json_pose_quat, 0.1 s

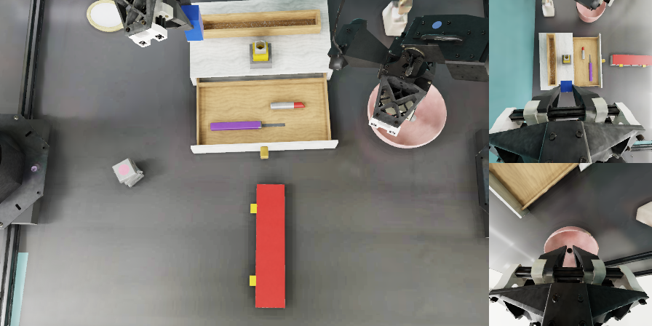R 120 -234 62, -6 -13 -99, 89 -46 1, 10. L 211 111 188, 3 -50 -87, -100 -6 0, 26. Camera -164 -9 804, 23 4 -97, 3 -100 -4
{"right": {"position": [0.120, -0.234, 0.062], "rotation": [0.039, 0.852, 0.520, -0.058], "gripper": 0.010}, "left": {"position": [0.211, 0.111, 0.188], "rotation": [0.178, 0.702, -0.664, 0.188], "gripper": 0.026}}

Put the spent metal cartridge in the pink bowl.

{"right": {"position": [0.123, -0.232, 0.051], "rotation": [0.038, 0.851, 0.520, -0.062], "gripper": 0.004}, "left": {"rotation": [0.178, 0.702, -0.663, 0.188], "gripper": 0.015}}
